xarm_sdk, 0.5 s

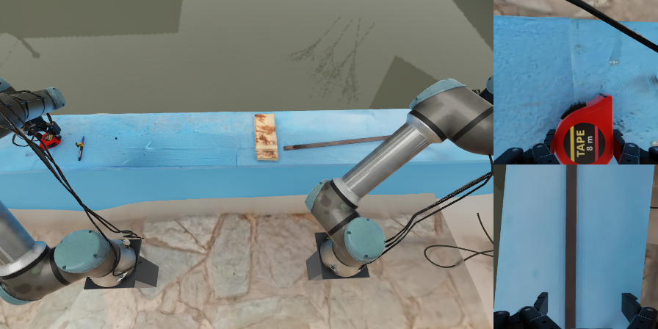R 516 -1028 124, -1 0 -100, -100 -9 1, 87. L 541 785 25, 0 0 -100, -4 100 0, 66. Camera -179 -41 984, 50 -3 -86, -4 -100 1
right.set_servo_cartesian([515.6, -1028.0, 123.7, 179.7, -0.1, -84.8])
right.set_gripper_position(842)
left.set_servo_cartesian([541.4, 785.2, 24.7, -179.9, 0.2, -177.8])
left.set_gripper_position(644)

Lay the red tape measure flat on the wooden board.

right.set_servo_cartesian([515.7, -1028.1, 123.5, 179.7, -0.1, -84.8])
right.set_gripper_position(846)
left.set_servo_cartesian([539.9, 784.9, 98.8, -179.7, -0.1, -177.8])
left.set_gripper_position(256)
